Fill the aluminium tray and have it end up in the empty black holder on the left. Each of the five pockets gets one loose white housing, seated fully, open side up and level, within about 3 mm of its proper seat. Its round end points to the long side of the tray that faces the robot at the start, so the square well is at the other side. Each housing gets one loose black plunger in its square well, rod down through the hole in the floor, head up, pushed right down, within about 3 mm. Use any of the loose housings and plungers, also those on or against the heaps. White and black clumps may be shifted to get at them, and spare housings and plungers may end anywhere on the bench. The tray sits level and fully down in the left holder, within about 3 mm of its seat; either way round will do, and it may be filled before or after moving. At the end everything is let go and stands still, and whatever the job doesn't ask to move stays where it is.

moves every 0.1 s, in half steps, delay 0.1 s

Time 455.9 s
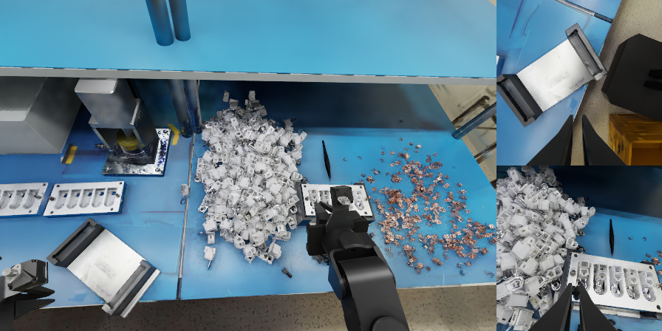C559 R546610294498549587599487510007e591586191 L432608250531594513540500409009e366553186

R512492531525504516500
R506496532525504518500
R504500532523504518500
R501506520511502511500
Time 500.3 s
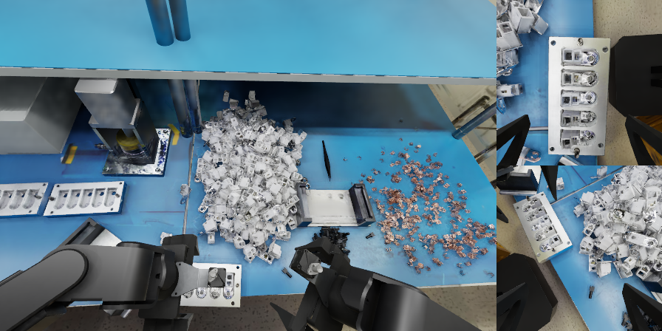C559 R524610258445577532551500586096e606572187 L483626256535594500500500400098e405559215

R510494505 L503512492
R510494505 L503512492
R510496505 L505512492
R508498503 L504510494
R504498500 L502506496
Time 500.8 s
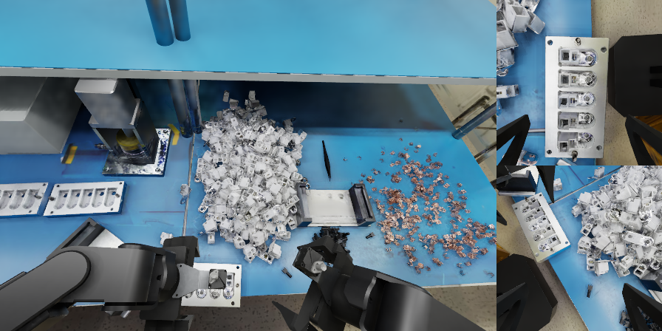C559 R525610258445577533551500586096e606572187 L483627255535594499500499400098e406560215

hold
hold
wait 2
L500506500
L502510502502502500500
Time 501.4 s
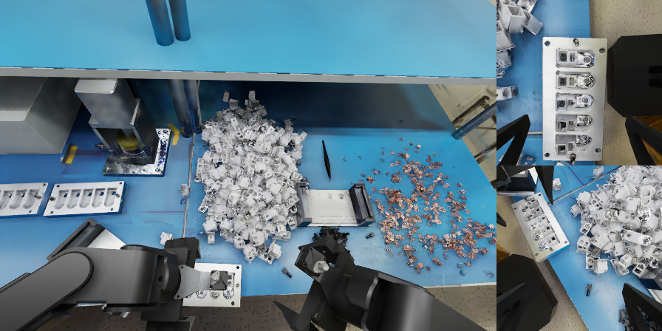C559 R525610258445577533552500586096e606572187 L483628255535594500500500400098e406561215

L506520502
L510526503500502502500
L512530503
L512528503500502502500
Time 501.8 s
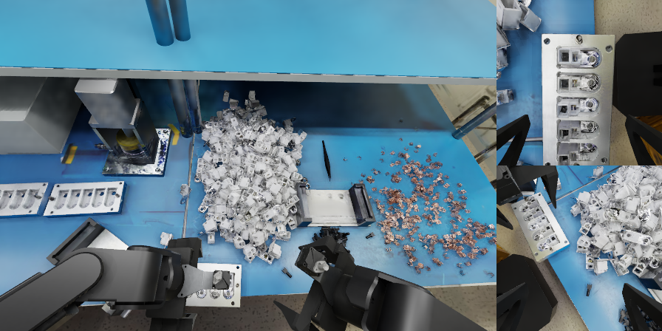C559 R525610258445577533552500586096e606572187 L485633256534594500499501400098e409562216

L508524503
L506520500
L504514500
L502508498
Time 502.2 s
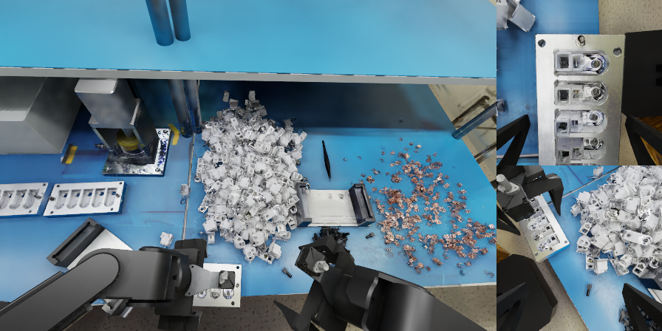C559 R525610258445577533552500586096e606572187 L486637256533594500498501400098e412563216

hold
hold
L502500500500502500461
L502500500500502500461
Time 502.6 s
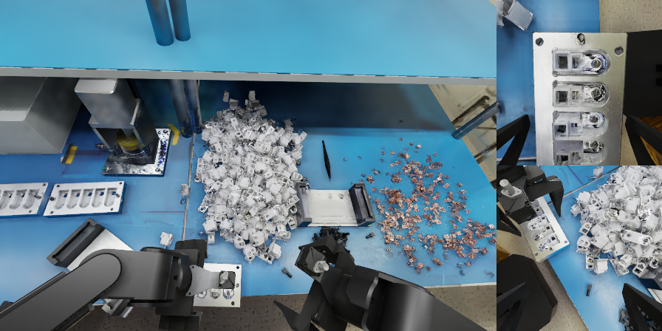C559 R525610258445577533552500586096e606572187 L486637256533594500498501400084e412563216

L502498500500500500475
L502498502500500500482
L504498500500500500482
L502498502500500500482
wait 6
L502496502
L502494502
L502488502
L502484502
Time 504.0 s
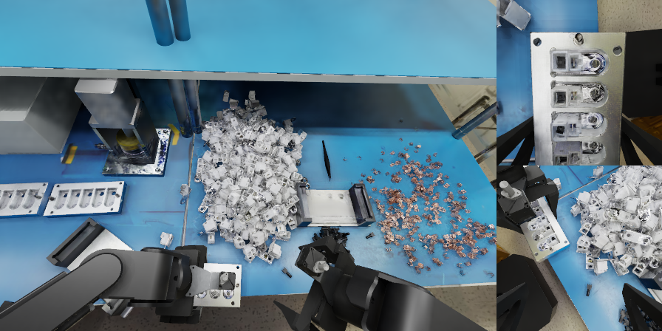C559 R525610258445577533552500586096e606572187 L486637256532595500498500400079e412564216

L502476500
L498468502
R490496499502502500500 L494452506502504498490
R480494499 L491438507502508498490
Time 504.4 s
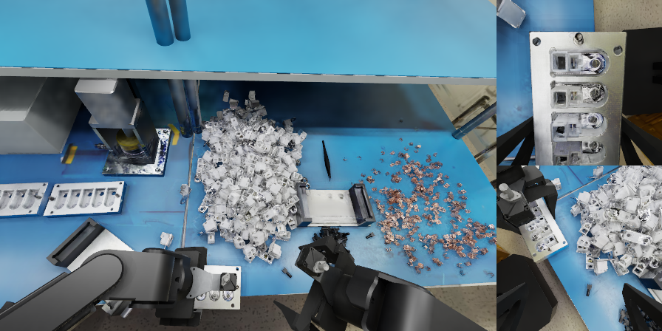C559 R526610259446577534553501585096e606572187 L486636253530595496497497400079e412562217

R448486493504500504500 L470420522502512498490
R424482491508500507500 L456412527502516500490
R427486485505494508500 L466436528506508500490
R425492483503494508500 L460446527504508500490
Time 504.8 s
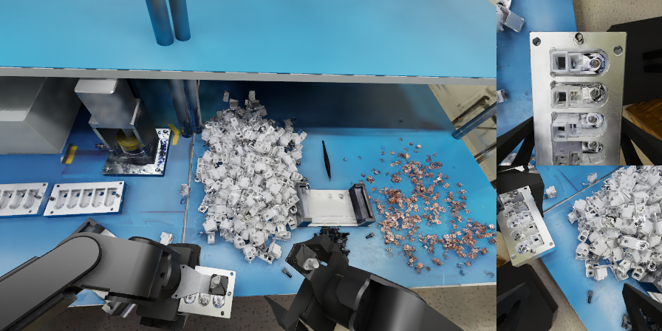C559 R518607258445574537555500583096e603575188 L480626255529596493487496401079e409556218

R425498489506500506500 L449446517500516500490
R423498483505496508500 L454446529502508500490e478466501
R413500476503494508500 L445448538504504500490e478468501
R417506482504500506500 L444454530500508498490
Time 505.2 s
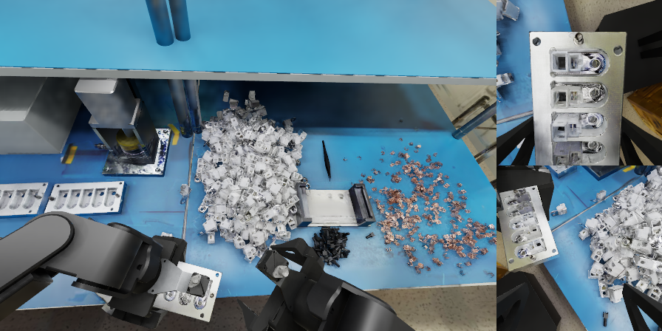C559 R511607259444572541558499581096e598580190 L473621255526596487476494403079e406551219

R419504479501496508500 L450460531
R418506474503494508500 L450460535504502500490
R419508483506498506500 L440464530502510502490
R423506477502496506500 L452468531
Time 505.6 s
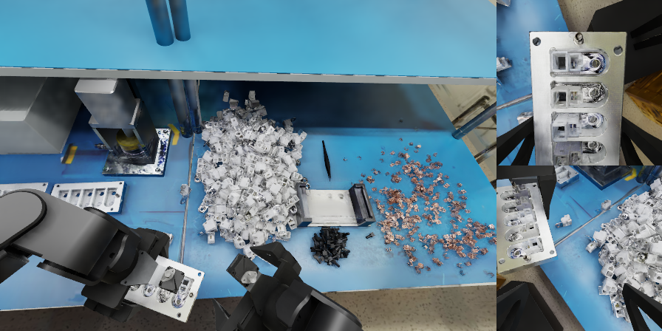C559 R498608258443568545561499579096e589587191 L463618256523595481466490407079e405548219

R419510477502496506500e444542502 L449466537504500498490
R421512483506500506500e438544500 L440466530502510498490
R425510481501498510500 L456470529e490476501
R435512488501498508500 L454480527500502496490e495448508
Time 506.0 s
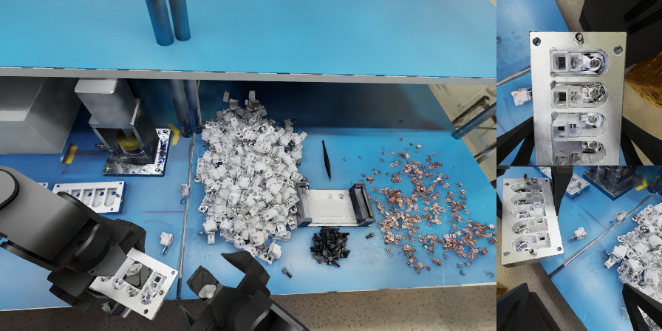C559 R485610255439564547561500579096e580593192 L452616261522595480464489407079e404545219

R438522492504500504500 L436478522502516502490
R439526486 L452468521504512502490
R451522483498498502500 L467472518504512500490
R470516494 L465484512500514500490e513432511
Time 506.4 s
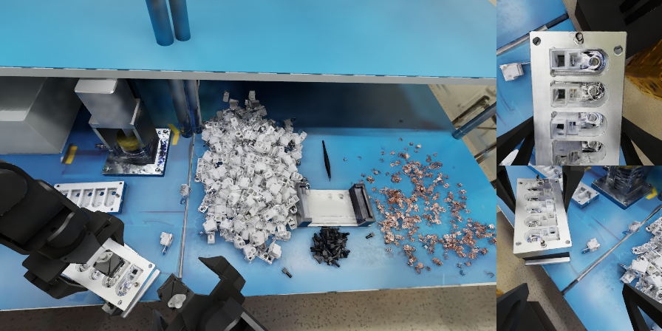C559 R479612255439562549562500578096e574596192 L443617263519595477456487411079e405538220

R470516492 L455486511502512506490e517432511
R471514490 L459482511504508506490
R476510492 L475484512504506502490
R482508493 L481488509502506500490
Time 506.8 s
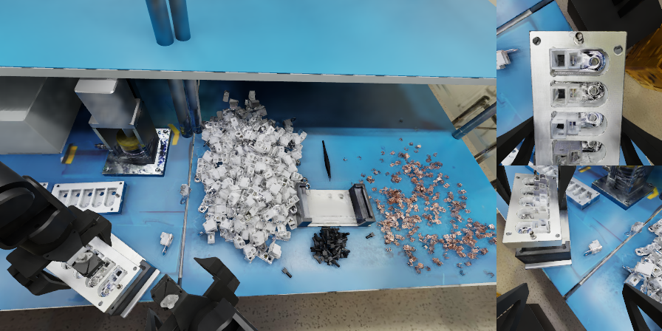C559 R477613255439562550563500578096e572597192 L436618263516595474450485415079e408531222

R482508493 L481490511502506500490
R482506493 L481486513504504502490e512470505
R486504495 L489482513e512470505
R494502498 L493480516504504502490
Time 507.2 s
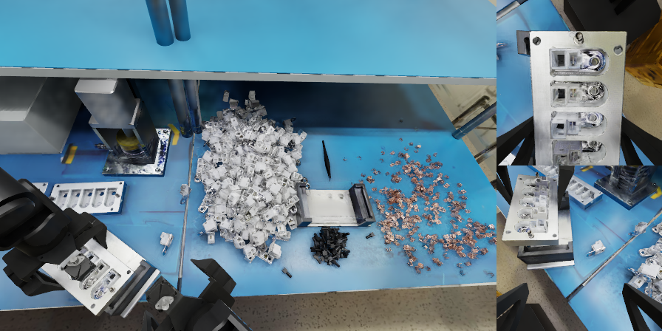C559 R475614254439562549562500578096e571598192 L433620262515595473448484416079e409529223

L495488516
L495490514
L497486514
L495488514
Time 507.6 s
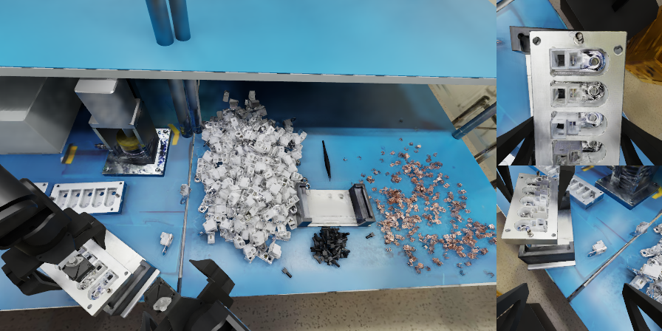C559 R475614254439562549562500578096e571598192 L432620262514595472446483417079e411528223

L495488512
L497488512
L499488510
L499488510
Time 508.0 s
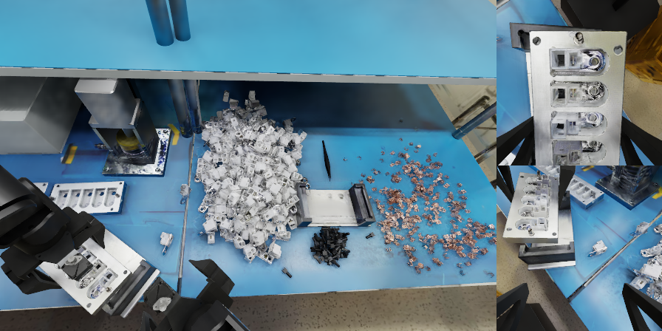C559 R474614254439562549562500578096e571598192 L432620263514595472446484417079e411528223

L499486510
L499486510
L499488510
L499488508
L499490508
L502492504
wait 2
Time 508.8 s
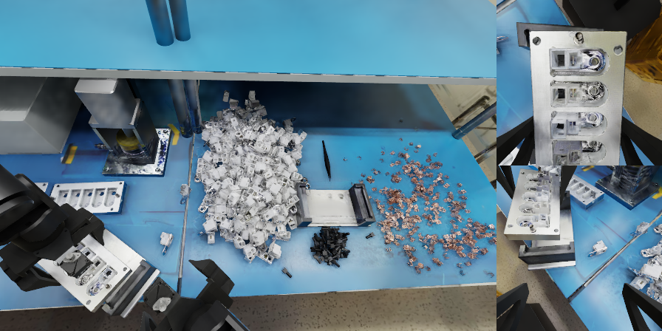C559 R474614254439562549562500578096e571598192 L432619264514595473447485417079e411527223

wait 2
L502502500
L502506500
L496512502502498502490
L490516503
L492520501
L492528497498498504490
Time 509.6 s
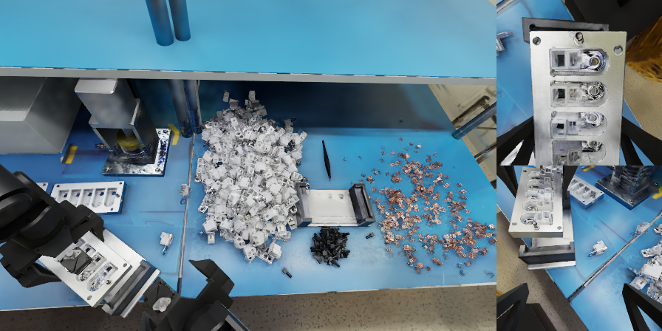C559 R474614254439562549562500578096e571598192 L432619266515596476447487416079e411528223

L492530493498498506490
L499528492
L501524492
L502522494
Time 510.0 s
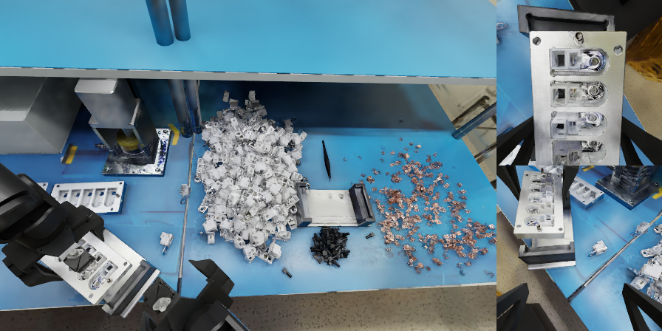C559 R474614254439562549562500578096e571598192 L431622266513596476448486416079e412529224

L503520492
L501520492
L499518492
L499516492
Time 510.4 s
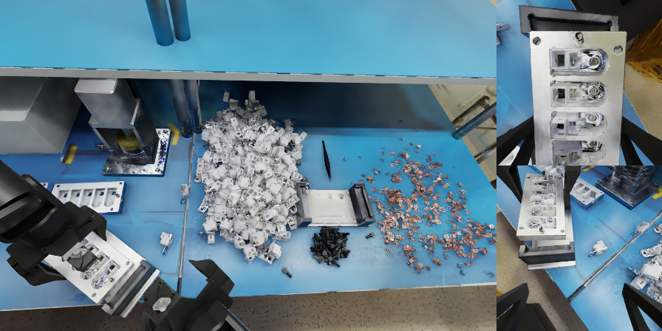C559 R474614254439562549562500578096e571598192 L431623267513596476448486416079e413530224

L499516490
L499516490
L499512492
L500506498
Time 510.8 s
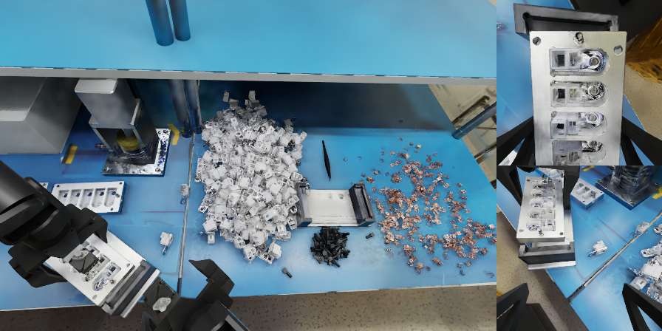C559 R474614254439562549562500578096e571598192 L431624265512596475448485416079e413531224

hold
hold
hold
hold
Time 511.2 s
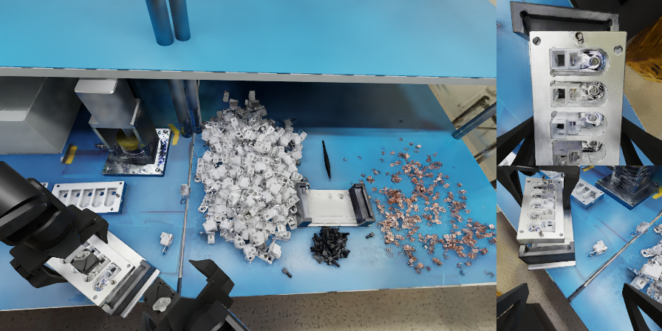C559 R474614254439562549562500578096e571598192 L431624266512596475448485416079e413531224

L500498498
L504494498
L508492499502502500490
L514490499
L520490493
L521492491502502496490
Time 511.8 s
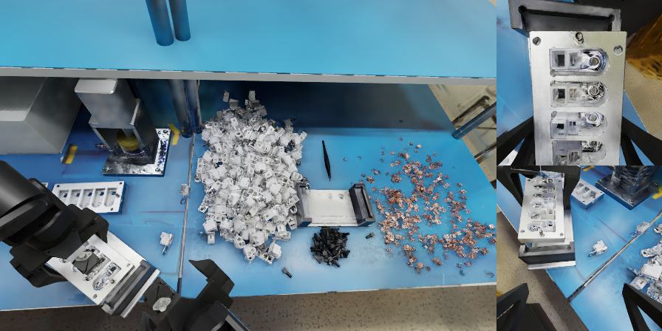C559 R474614254439562549562500578096e571598192 L431624266510597477448485416079e413531224

L521494491
L517494489
L509498489
L509500489
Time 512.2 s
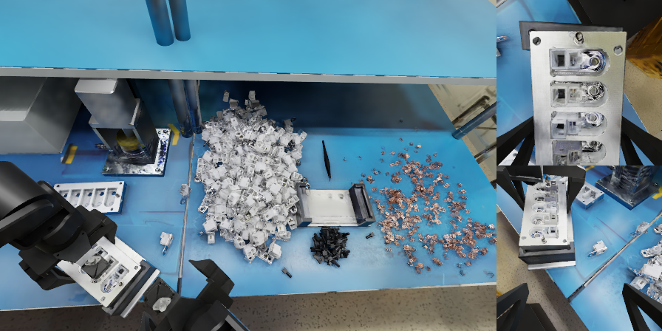C559 R474614254439562549562500578096e571598192 L435624265510597478447486417079e412531224

L507502490496498494490e504496500
L506502494495498492490e508496503
L502498498494500494490
L506498502
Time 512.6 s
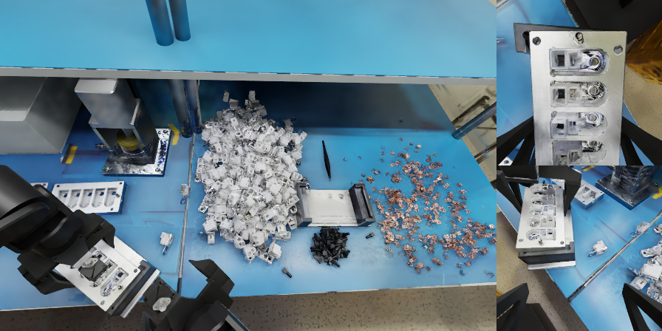C559 R474614254439562549562500578096e571598192 L435625264514596475447486416079e412531224

L508500501498500496490
L508502501496500494490
L506502500496500494490
L506504500496500496490
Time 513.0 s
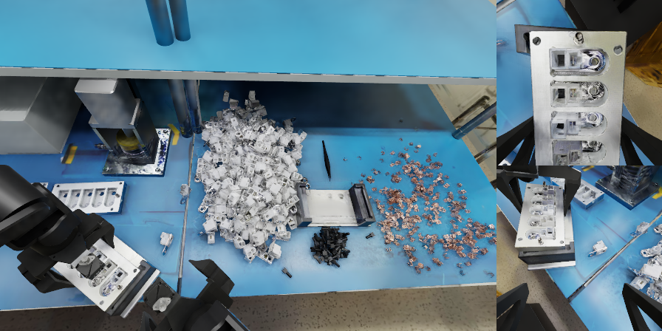C559 R474614254439562549562500578096e571598192 L435625264516595473447485416079e413531224

L506504500
L506502500e498508498
L506500498e492508497
L510500499500498494490
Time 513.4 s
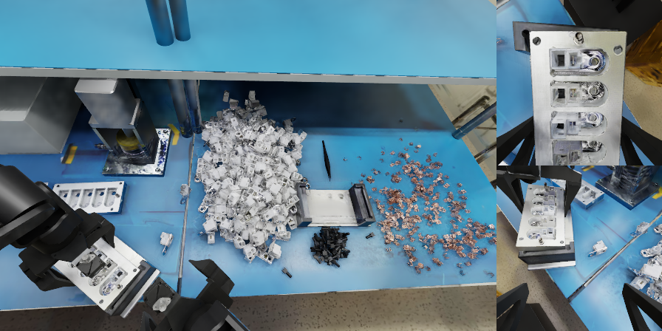C559 R474614254439562549562500578096e571598192 L435626264516595472447485417079e414532224

L504498500
L506498498
L506496498
L506496500
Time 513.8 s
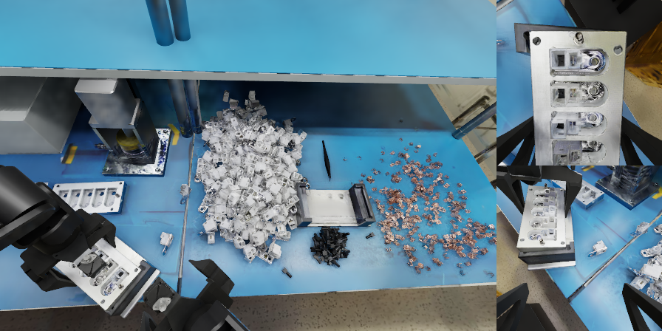C559 R474614254439562549562500578096e571598192 L435626264517595473447485416079e414533224

hold
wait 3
L502500502
L504500504
L504500506498500500490
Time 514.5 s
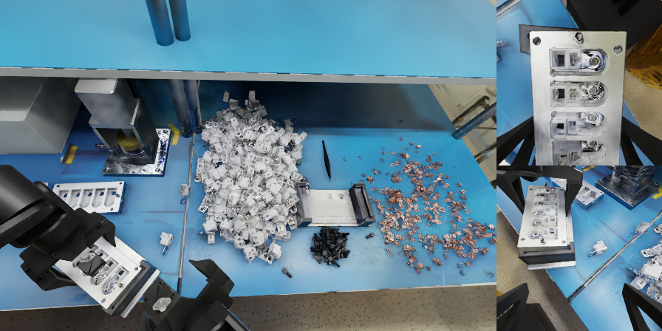C559 R474614254439562549562500578096e571598192 L435625264518595473447486416079e414533224

L506502506
L509504509
L510504505
L510506503502502500490
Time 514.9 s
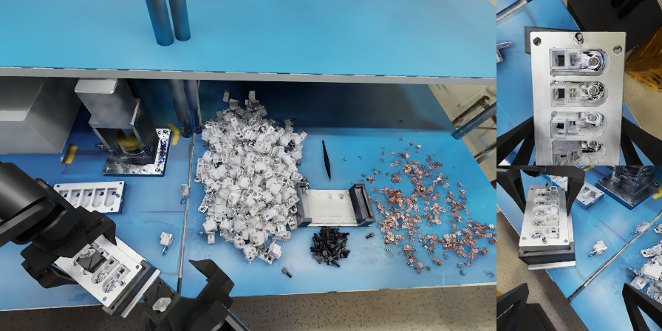C559 R474614254439562549562500578096e571598192 L436625265520594472448486416079e414533224

L506506500504502498490
L504508500506502496490
L504508500508502495490
L504508500508502495490
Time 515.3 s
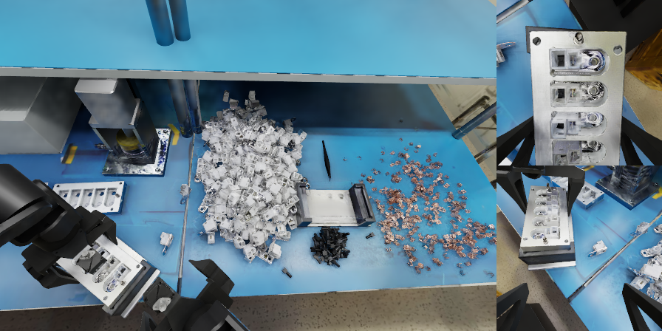C559 R474614254439562549562500578096e571598192 L436626265521595475447489416079e412533224

L504508500508502495490
L504508498506500494490
L502506500506500494490
L502506498506500494490
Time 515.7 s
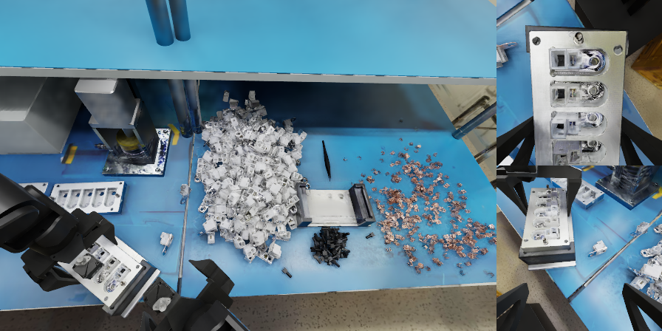C559 R474614254439562549562500578096e571598192 L436626265524595479447495415079e408534222

L502506500506502496490
L504508500
L498508500
L496510500
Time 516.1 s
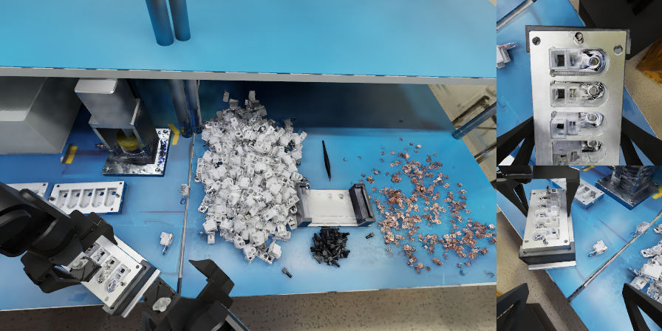C559 R474614254439562549562500578096e571598192 L436627265526595482447498415079e405534221

L496512498
L496510498
L496510498
L496508498
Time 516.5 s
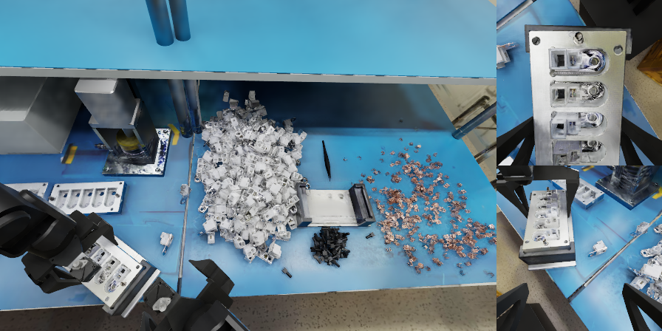C559 R474614254439562549562500578096e571598192 L436627265526595482447499415079e405535221

L496508498
L496508498
L496508498
L498506498
L498504500
L498504498
L498504498
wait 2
L500500500502500500518
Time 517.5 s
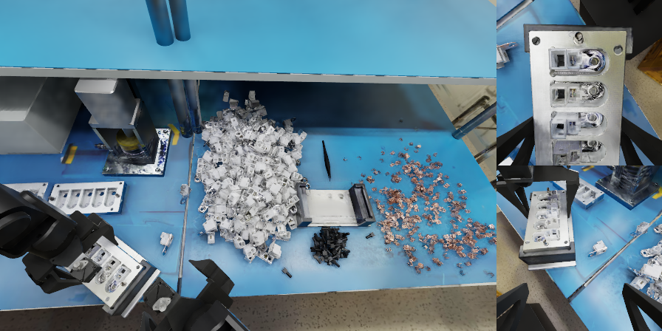C559 R474614254439562549562500578096e571598192 L436628265526595482447499415079e405535221

L500500500502500500518
L498500498498498498514
hold
L496500502
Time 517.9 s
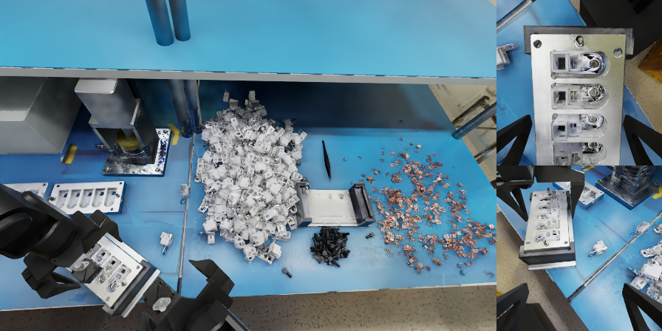C559 R474614254439562549562500578096e571598192 L436628265526595482446499416095e405535221

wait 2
L498494502
L498488502
L494476504
L487460509
L477448509
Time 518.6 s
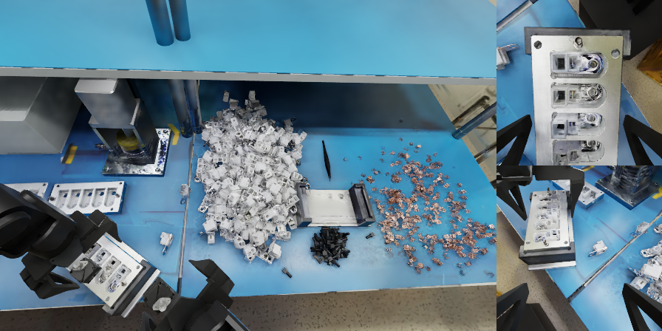C559 R474614254439562549562500578096e571598192 L436626265526595482447499416095e404534221

L472448504
L461448489
L455448481
L450448475
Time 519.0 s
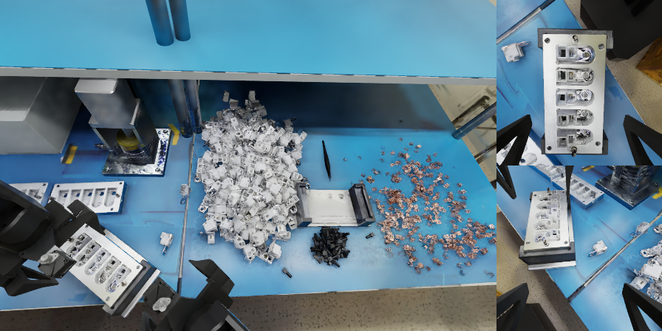C559 R474614254439562549562500578096e571598192 L431616266527595483447500415095e399527219

L452452473
L467468478
L479478483
L491490489
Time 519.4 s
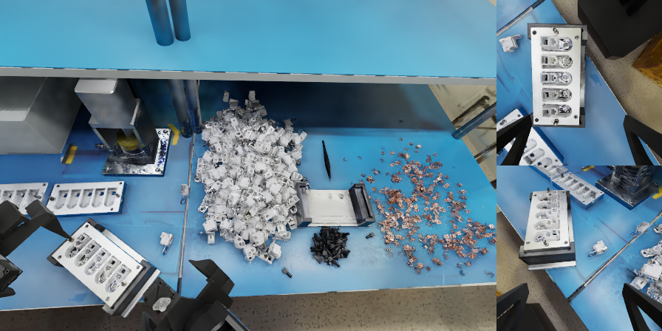C559 R474614254439562549562500578096e571598192 L423608262528595483447501415095e391521214

L492496495
L492498497
L492498497
L492498499
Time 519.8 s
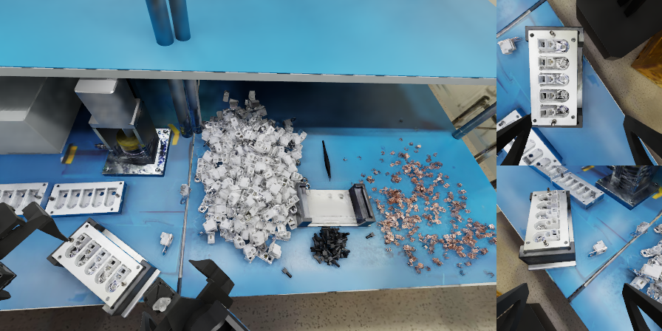C559 R474614254439562549562500578096e571598192 L423607261528594483447500415095e390520213

L494498498
L494498500
hold
hold
hold
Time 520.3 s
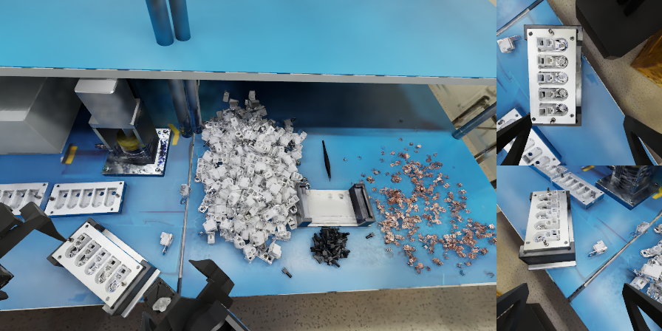C559 R474614254439562549562500578096e571598192 L422607261527595483447500415095e390520213

hold
hold
hold
hold
